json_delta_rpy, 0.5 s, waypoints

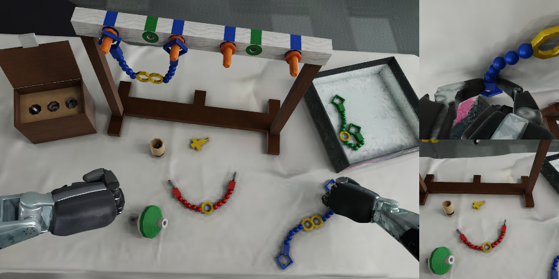R 344 -351 5, 50 -2 -86, 6 100 1, 13, tips 9 21 126, 9 67 142, -2 35 87, -18 32 83, -36 29 82. L 307 136 197, 58 -20 -79, -32 -95 0, 21, tips -8 13 126, -5 65 144, 4 34 85, 21 31 80, 37 31 78. Camera 154 1 757, 40 -7 -91, -1 -100 7

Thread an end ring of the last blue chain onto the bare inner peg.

{"right": {"position": {"x": -21.9, "y": 1.3, "z": 64.9}, "rotation": {"roll": 0.0, "pitch": 0.4, "yaw": -0.4}, "grip": 0.00, "thumb": {"thumb_x": 0.0, "thumb_y": -0.7, "thumb_z": 0.1}, "index": {"index_x": 0.0, "index_y": 0.5, "index_z": 0.1}, "little": {"little_x": 0.0, "little_y": 0.0, "little_z": -0.1}}, "left": {"position": {"x": 0.2, "y": 0.2, "z": 0.1}, "grip": 0.29, "thumb": {"thumb_x": 0.0, "thumb_y": 0.3, "thumb_z": 0.0}, "index": {"index_x": 0.0, "index_y": -0.3, "index_z": -0.1}, "middle": {"middle_x": 0.0, "middle_y": 0.0, "middle_z": -0.1}, "little": {"little_x": 0.0, "little_y": 0.0, "little_z": -0.1}}}
